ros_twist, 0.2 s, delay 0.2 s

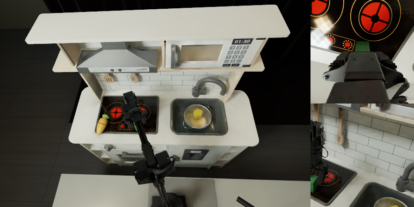R 317 118 104, -17 -3 -99, 25 -97 -1, 47. Camera 0 -1 797, 50 5 -86, -1 -100 -7

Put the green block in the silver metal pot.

twist: {linear: {x: 0.000, y: 0.000, z: 0.014}, angular: {x: 0.05, y: 0.02, z: -0.01}}
gripper: {position: 0.047}
